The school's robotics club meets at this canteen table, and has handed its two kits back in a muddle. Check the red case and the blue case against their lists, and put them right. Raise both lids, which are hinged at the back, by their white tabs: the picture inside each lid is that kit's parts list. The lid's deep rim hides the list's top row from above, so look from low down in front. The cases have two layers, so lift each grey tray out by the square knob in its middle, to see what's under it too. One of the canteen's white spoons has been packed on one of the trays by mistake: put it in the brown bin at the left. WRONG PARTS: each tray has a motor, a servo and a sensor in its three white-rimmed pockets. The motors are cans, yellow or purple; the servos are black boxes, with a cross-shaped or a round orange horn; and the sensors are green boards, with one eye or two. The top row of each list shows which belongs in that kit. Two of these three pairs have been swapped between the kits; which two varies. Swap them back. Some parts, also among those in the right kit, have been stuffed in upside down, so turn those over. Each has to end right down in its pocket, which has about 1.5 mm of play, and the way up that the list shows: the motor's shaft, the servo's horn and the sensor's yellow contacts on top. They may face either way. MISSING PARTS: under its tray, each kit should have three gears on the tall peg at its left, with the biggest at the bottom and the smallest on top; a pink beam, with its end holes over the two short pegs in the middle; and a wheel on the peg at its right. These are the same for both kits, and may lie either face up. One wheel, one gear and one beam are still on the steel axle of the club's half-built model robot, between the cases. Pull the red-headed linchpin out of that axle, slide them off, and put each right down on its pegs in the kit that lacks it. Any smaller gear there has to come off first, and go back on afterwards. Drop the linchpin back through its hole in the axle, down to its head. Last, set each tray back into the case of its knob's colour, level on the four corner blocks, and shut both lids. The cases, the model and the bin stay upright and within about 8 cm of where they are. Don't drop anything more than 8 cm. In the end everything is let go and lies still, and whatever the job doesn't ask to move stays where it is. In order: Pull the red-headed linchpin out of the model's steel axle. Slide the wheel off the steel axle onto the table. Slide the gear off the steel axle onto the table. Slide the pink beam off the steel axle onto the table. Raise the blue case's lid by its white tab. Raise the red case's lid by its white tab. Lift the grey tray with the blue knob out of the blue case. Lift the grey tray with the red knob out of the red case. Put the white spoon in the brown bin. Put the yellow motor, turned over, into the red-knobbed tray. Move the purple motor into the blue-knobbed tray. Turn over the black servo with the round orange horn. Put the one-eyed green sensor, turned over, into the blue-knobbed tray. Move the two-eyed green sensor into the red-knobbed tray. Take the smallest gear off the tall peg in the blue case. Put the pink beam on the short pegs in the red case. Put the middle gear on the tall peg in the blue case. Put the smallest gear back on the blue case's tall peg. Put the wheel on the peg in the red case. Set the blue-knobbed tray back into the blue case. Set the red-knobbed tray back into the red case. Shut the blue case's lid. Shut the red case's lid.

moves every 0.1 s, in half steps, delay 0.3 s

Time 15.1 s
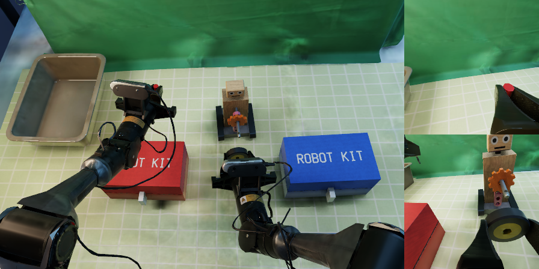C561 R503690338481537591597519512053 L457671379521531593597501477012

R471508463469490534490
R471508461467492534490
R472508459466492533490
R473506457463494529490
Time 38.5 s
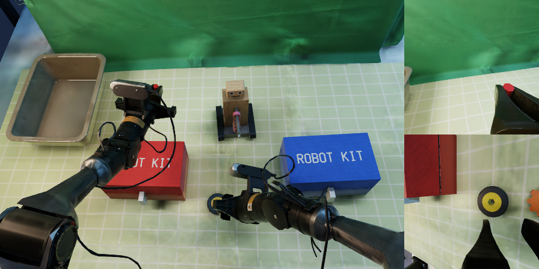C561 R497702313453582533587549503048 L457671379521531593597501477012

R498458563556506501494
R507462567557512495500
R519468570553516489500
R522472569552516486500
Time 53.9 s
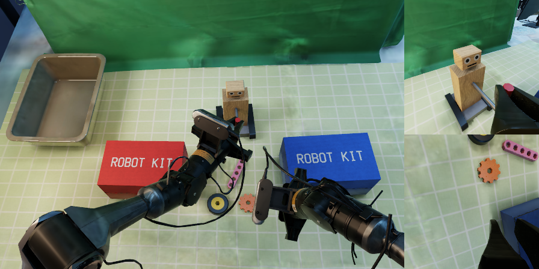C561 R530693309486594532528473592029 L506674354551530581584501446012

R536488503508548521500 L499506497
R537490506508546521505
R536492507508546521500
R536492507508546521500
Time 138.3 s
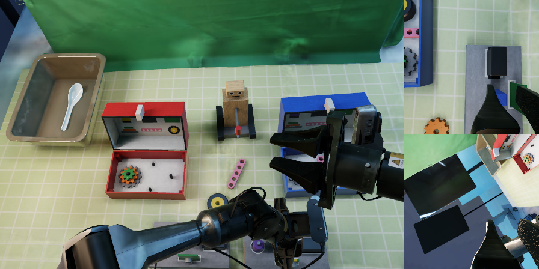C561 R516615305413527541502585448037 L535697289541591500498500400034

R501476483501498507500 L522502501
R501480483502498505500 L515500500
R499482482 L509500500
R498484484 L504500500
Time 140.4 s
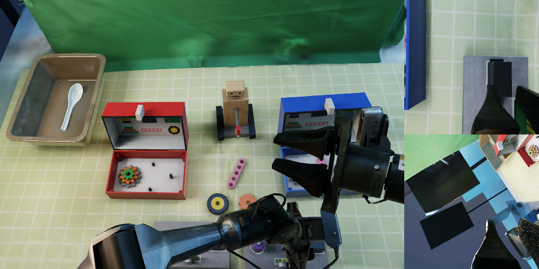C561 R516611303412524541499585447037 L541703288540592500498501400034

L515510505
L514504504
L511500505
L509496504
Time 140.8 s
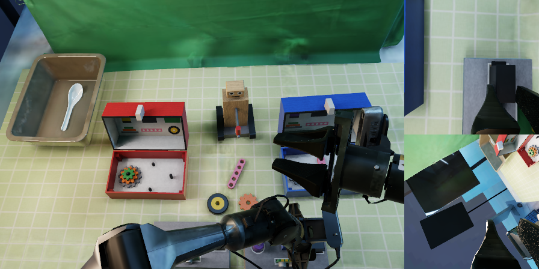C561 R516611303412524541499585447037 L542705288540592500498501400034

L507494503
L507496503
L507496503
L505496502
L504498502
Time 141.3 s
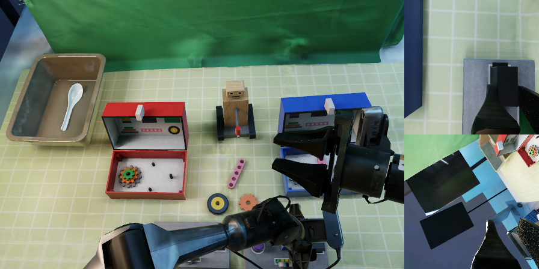C561 R516611303412524541499585447037 L543705289540592501498501400034

hold
hold
hold
L501500498500500500467
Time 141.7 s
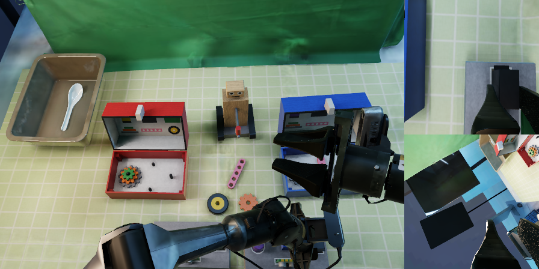C561 R516611303412524541499585447037 L544705289541591501499502400034

R499500502 L500500500500500500467
L500500500500500500477
L500500500500500500477
L498480499500500500478
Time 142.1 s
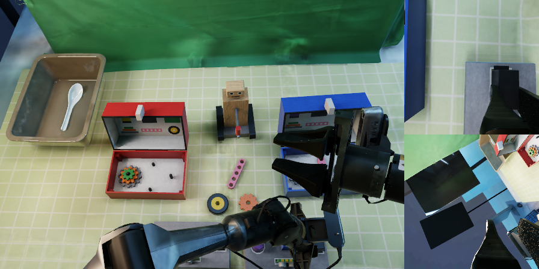C561 R516611303412524541499585447037 L544705289542591501499502400024

L498458499
L498436499
L496418498
L491418500495494498490
L483426499491490496490
L475440498482482492490
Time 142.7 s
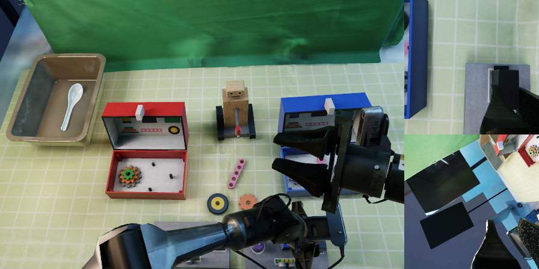C561 R516611303412524541499585447037 L544697289542591500499501400024

L471446496473474486490
L466452498468468483490
L464454497468468483490
L467452501468466483490
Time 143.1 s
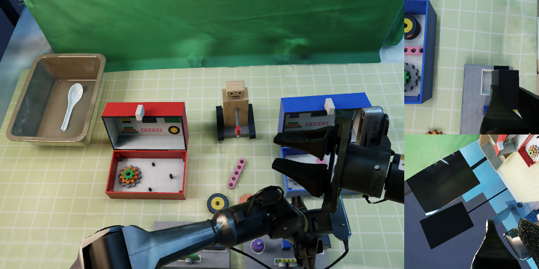C561 R516611303412524541499585447037 L542689288546589497506494400024

L470450504467466481490
L471450507467466481490
L471452507467466481490
L471452507467468481490
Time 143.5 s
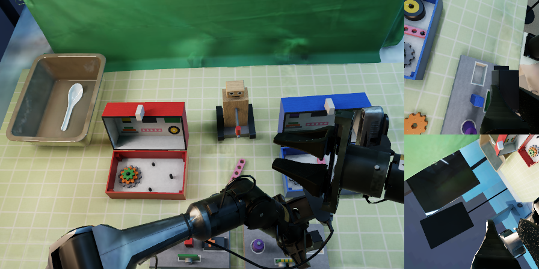C561 R516611303412524541499585447037 L537683287554584490522474406024

L470452508467468481490
L469452510467468481490
L467452509467468481490
L467452509467468481490
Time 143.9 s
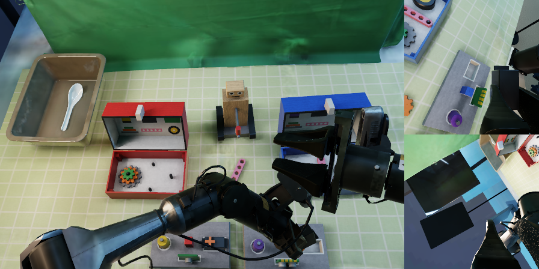C561 R516611303412524541499585447037 L532676288564576486535455418024

L469452510467468481490
L469452510466468483490
L469452510466470483490
L466452511466470483490
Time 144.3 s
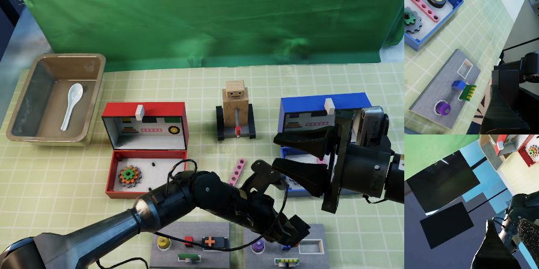C561 R516611303412524541499585447037 L527668290575565487544436437024

L466454511467472481490
L466454511465472480490
L469454510464472482490
L469452510464472482490
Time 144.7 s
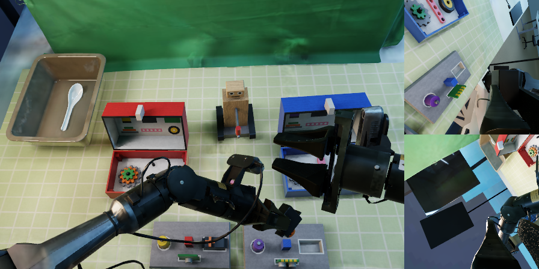C561 R516611303412524541499585447037 L522662294583555492548422459024

L468452512465474480490
L467452514465474480490
L467452514465474480490
L468452517465474480490
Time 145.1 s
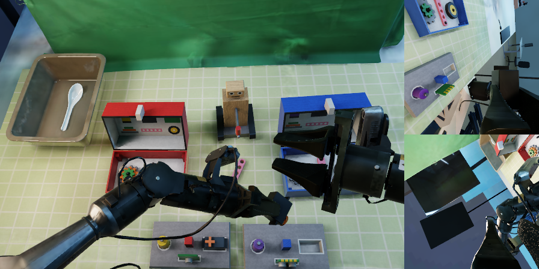C561 R516611303412524541499585447037 L517655298589546498545412483024

L468452518465474480490
L469454519467474481490
L469454521467474481490
L470454524467474481490
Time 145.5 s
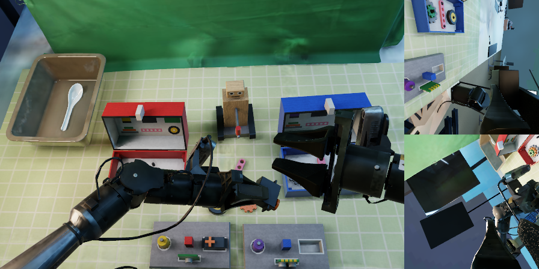C561 R516611303412524541499585447037 L513649302592538506538408504024

L469454526465472480490
R499514508 L468454527466472478490
R496530518 L468452532468470479490
R494554532 L469456534471472482490
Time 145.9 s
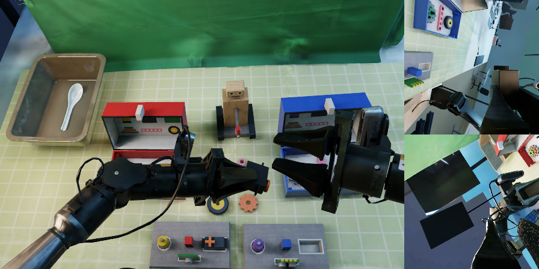C561 R516611303412524541499585447037 L509643307594531515527407527024

R494570539 L472460533474474484490
R494562532 L480462526482482487490
R496554529 L486468518489488491490
R496546523 L489474510494492493490
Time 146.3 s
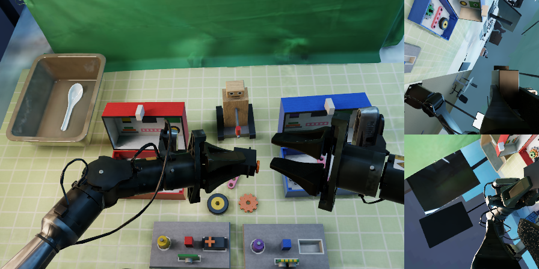C561 R515616306411523540499586449037 L504637313593526525512413547024

R495542520 L490480507498494495490
R497538516 L491482505500496496490
R496532514 L491482505502496496490
R499526508 L492482503
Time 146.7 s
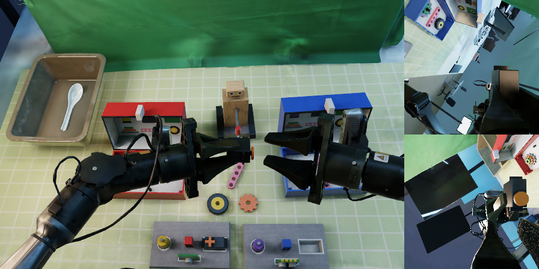C561 R515625311412523541499586449037 L503635315592525529506416554024

R499524508 L496482500
R499524508 L496482498
R499524508 L496482498
R499526508 L496482498
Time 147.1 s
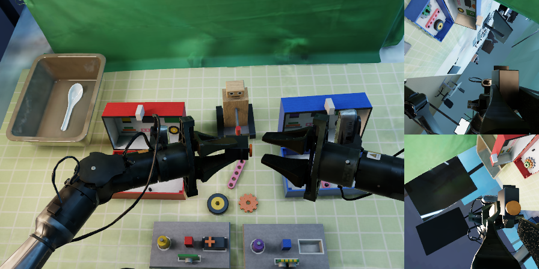C561 R514627313412523541499586449037 L502635316592525530505416554024

R498522505 L496486498
R499518502 L499492497
R500514500
R501512498
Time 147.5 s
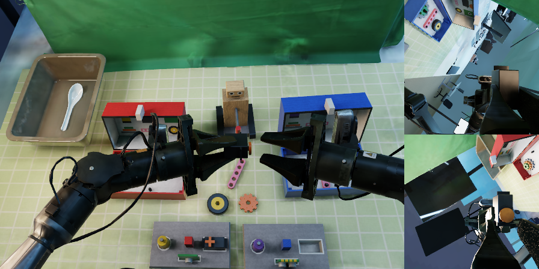C561 R514630314412523541498586449037 L502633316592523532503415553024

R501510498
R499510497
R499508497
R500504500
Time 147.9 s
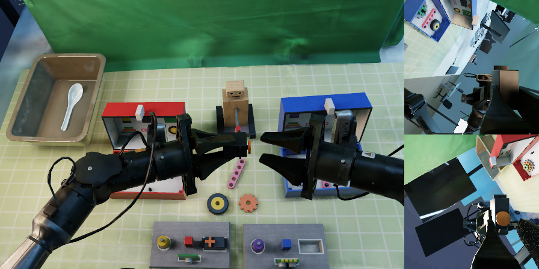C561 R514630314412523541498586449037 L502633316592523532503415553024

hold
hold
hold
R488502503500498500500
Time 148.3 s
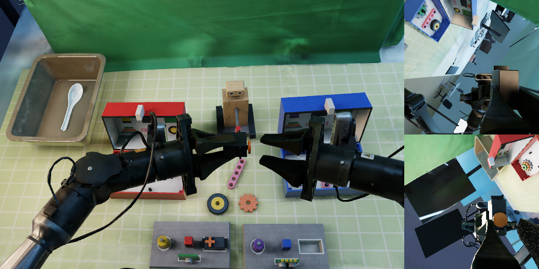C561 R514631314412523541498585448037 L502633316592523532503415553024

R477504507
R471504511
R472500514
R476496514
R480492511
R486490507
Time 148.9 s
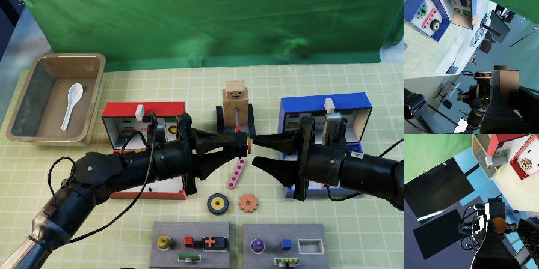C561 R510634316412525540499584446037 L502633316592523532503415553024

R488490508
R485492509
R483492508
R488492508
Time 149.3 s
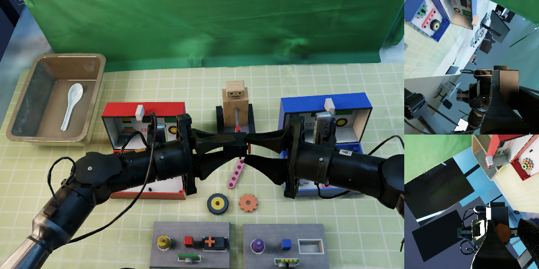C561 R507634317412525540499584446037 L502633316592523532503415553024

R493490506
R497488503
R497488501
R499488502
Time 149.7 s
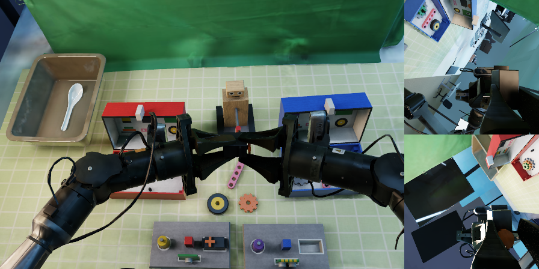C561 R505635318412525540499584446037 L502633316592523532503415553024

R499490502504498500463
R500494500504498500463
R500498500502498501477
R500500500502500501477
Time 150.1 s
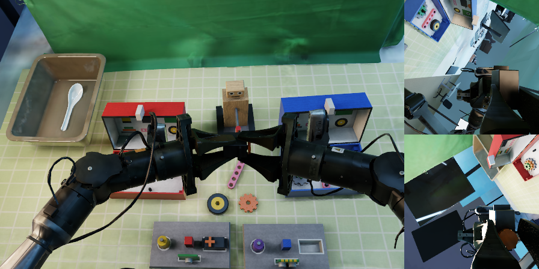C561 R505634318412524540499585447024 L502632316592523532503415553024

R499500497500500500477
hold
hold
hold
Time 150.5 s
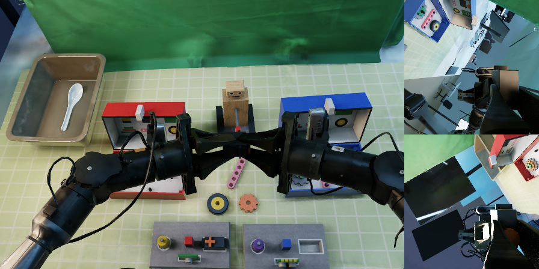C561 R505633318411523540499585448023 L502632316592523532503415552024

hold
L500502500497500501516
L500500500497500501516
R511498496501500498490 L482498492497500501512
R521496492 L463496486
R519490491509498495490 L462514477512508512500
R514484489518494493490 L472540470521514522500
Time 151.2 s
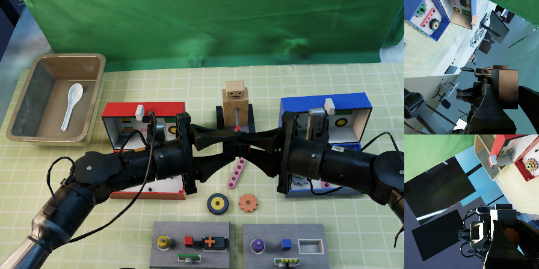C561 R506634318412524541499585448023 L500631316592522533501416554038

R509480491530492487490 L487560470527518532500
R508476493539490482490 L494568473530520535500
R510474493545488478490 L496568474533522534500
R510476493546488477490 L497568472533524534500
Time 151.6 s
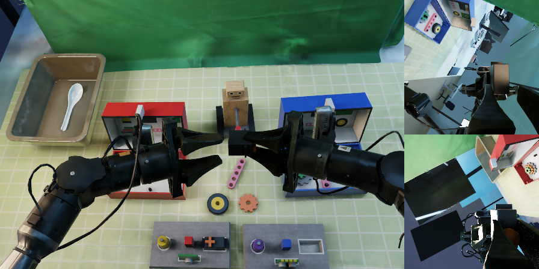C561 R508633318412524542502588453023 L496633313591526531510412546038

R511480494546488475490 L499566469533526534495
R511484494546488475490 L497566468533526534495
R511488494545488472490 L494564469534526533495
R512490492545486472490 L493564471534528533500
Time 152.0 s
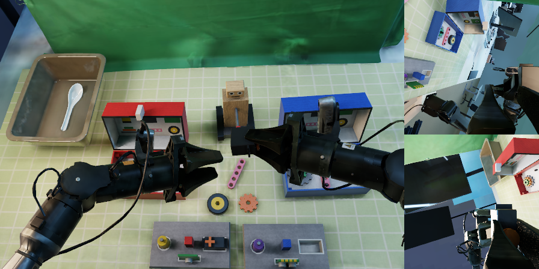C561 R509631319413526543516595474023 L495642311589537528529408528036

R514492493545486472490 L493564473532528532500
R514494493544486471490 L491564472532528532500
R514498493544486469490 L488562473532530532500
R517500492543486469490 L486560472532532532500
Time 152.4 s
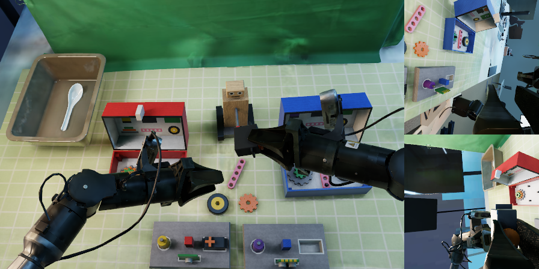C561 R511631319415529543531595498023 L494651306586546523546411506032

R517506492543486469490 L485560474531532529495
R517508492541484468490 L484560471531532529495
R518512493541484468490 L484560471529534528495
R519518491539482467490 L483558470529534528500
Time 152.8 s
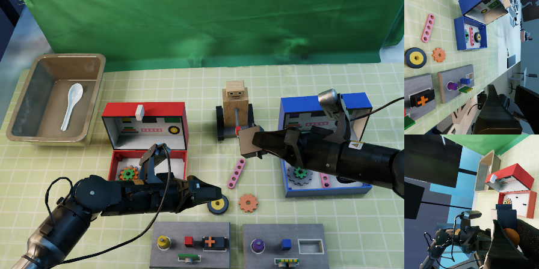C561 R513632319417533544546587520023 L492659303581555519558420484029

R522522490537482466490 L482556472529534528500
R523530488536482464490 L480556471529536528500
R524536486534480463490 L478554475530536526500
R524540486532480464490 L478554475528538526500
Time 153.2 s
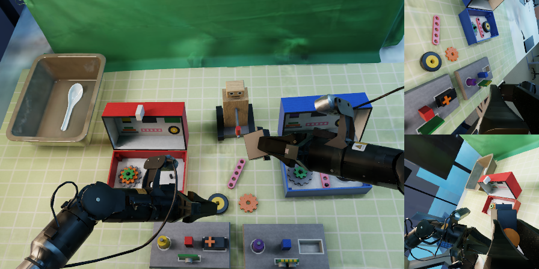C561 R516635319420539545558569544023 L489667298575565514564435459025

R524544485530478463490 L476552474528538526495
R525546483528478462490 L476552474528538526495
R526550481528476462490 L475552473526538525500
R529554480526474461490 L474550475526540525500
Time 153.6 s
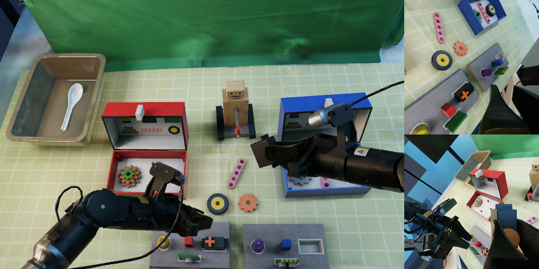C561 R519641317423546544563550559023 L487673295570571511561449440022

R530560476523474462490 L472548479525540522500
R531562474522472461490 L472548479525540522500
R533566471521470463490 L471546476525542522495
R534566469519468462490 L471546476522542523495
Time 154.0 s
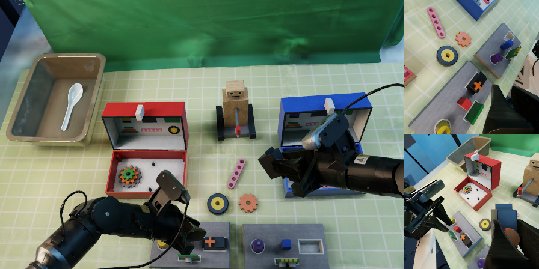C561 R523650315428556541563528573023 L483680291563577507552465422020

R535570465516466463490 L470544478523542521500
R534572463514466464490 L469544477523542521500
R536574459511466466490 L469544477521542521500
R537576457508464467490 L470542480520542520500
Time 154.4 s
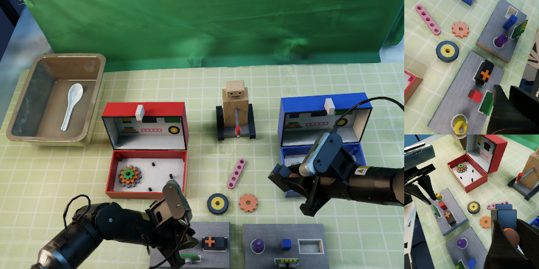C561 R528661311434566536553507584023 L479686288556583504536480409016

R527554468504474476490 L476532485515532515500
R526552466501472478490 L478528486513530515500
R530560458499470478490 L476530485513530515500
R525554463498474479490 L480526487512526512500
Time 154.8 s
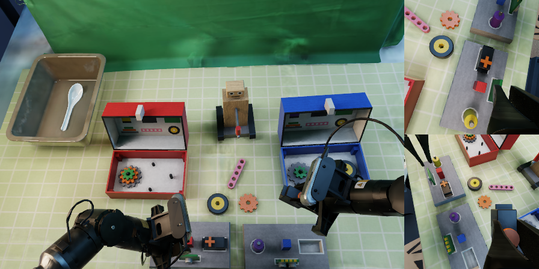C561 R533673305441576528536494593023 L475691285549587502516493401016

R526560457496472480490 L481524489509522510500
R528564451494470480490 L484520491507518510500
R525560454493472482490 L486518492505514509500
R524558456489476484490 L490516493504510506500
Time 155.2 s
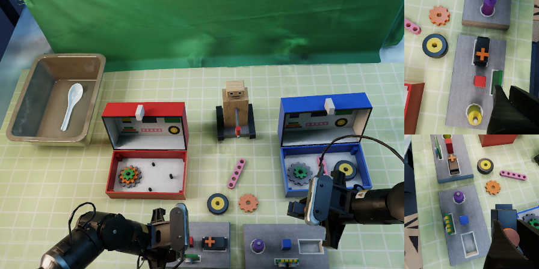C561 R536680300445581522524490597023 L473693284545589501505499400016

R522552461490480489490 L492514494502506505500
R521550463489482491490 L494512495500504504500
R517542468491484491490 L493510497
R514536473491486491490 L493510497
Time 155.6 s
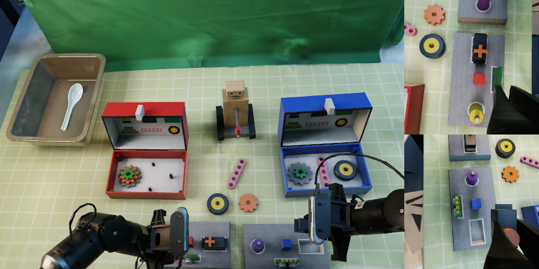C561 R540689294450586513509491599023 L472694283543590501500501400016

R511524481494492495490 L493510497
R508524486495496498490 L496506498
R509524491 L498504499
R507526494
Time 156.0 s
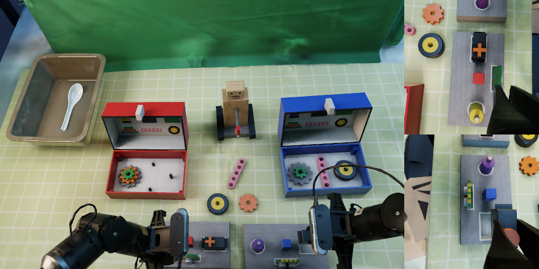C561 R541694290453588506501494600023 L471695283542591500499501400016

R505524498
R503524497
R503522497
R502516496
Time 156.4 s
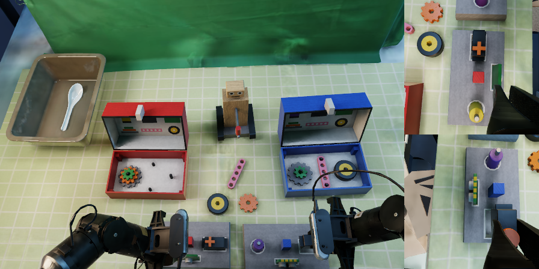C561 R542697289453588505500494600023 L471695283542591501499501400016

R502510496
R502508496
R502506496
R500506496
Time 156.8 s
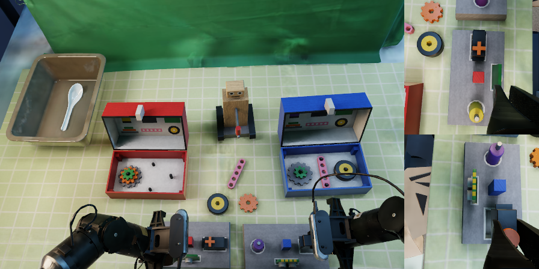C561 R543698290453588505500494600024 L471695283542591501499501400016

R500506496
R500506496
R501504498
hold
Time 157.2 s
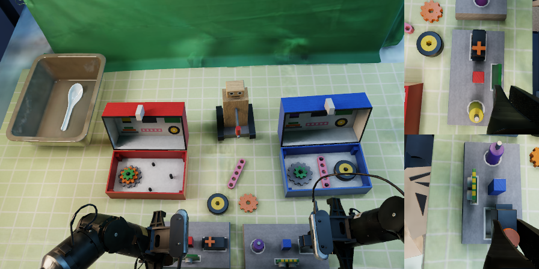C561 R543699289453588505500495600024 L471695283542591500499501400016

hold
hold
hold
R501502498498500499490 L505510498
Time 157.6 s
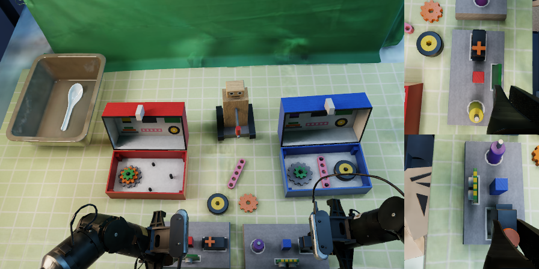C561 R543699289453588504501496600024 L471695283542591500499501400016

R501506494496500498490 L511520496500502500500
R500506496 L516528498
R500504496 L518530499
R500502496 L517526501
R500504496 L515520500
R500506496496500498490 L514514502
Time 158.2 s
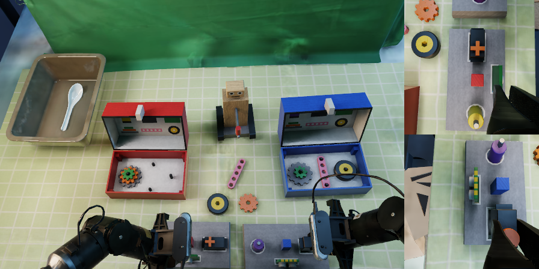C561 R543700289453588504501496600024 L473700282541591500497501400016

R502506496 L513512501
R502506496496500500490 L509506500
R502506496496498500490 L506502501
R500508496494498499490 L504498500
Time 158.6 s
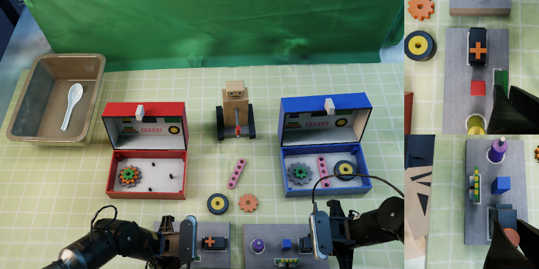C561 R543701289454589503501498600024 L474703283541591500497501400016

R500506496
R499506497
R498506499502502501490
R500506500
